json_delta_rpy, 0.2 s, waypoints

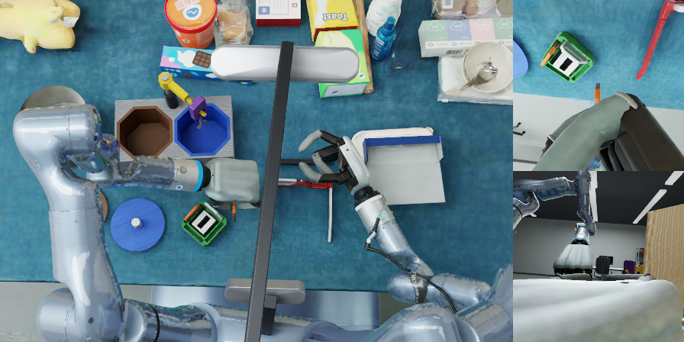R 355 -51 198, -10 94 34, 99 8 8, 21, tips -13 103 113, -28 124 134, -31 81 85, -49 78 81, -63 79 64. L 262 72 126, -42 2 -91, 13 -99 -9, 4, tips 13 102 108, 34 113 130, 29 80 71, 47 78 67, 63 84 55. Camera -44 -4 1356, 30 3 -95, 10 -99 0

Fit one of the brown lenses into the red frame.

{"right": {"position": {"x": 0.3, "y": 0.0, "z": -0.2}, "rotation": {"roll": -0.1, "pitch": 0.0, "yaw": 0.1}, "grip": 0.27, "thumb": {"thumb_x": 0.1, "thumb_y": 0.1, "thumb_z": -0.2}, "index": {"index_x": 0.0, "index_y": -0.2, "index_z": -0.1}, "middle": {"middle_x": 0.0, "middle_y": 0.0, "middle_z": -0.1}, "ring": {"ring_x": 0.0, "ring_y": 0.0, "ring_z": 0.1}}, "left": {"position": {"x": 12.6, "y": -12.3, "z": 13.0}, "rotation": {"roll": 3.8, "pitch": 5.8, "yaw": 13.6}, "grip": 0.00, "ring": {"ring_x": 0.0, "ring_y": 0.0, "ring_z": -0.1}}}
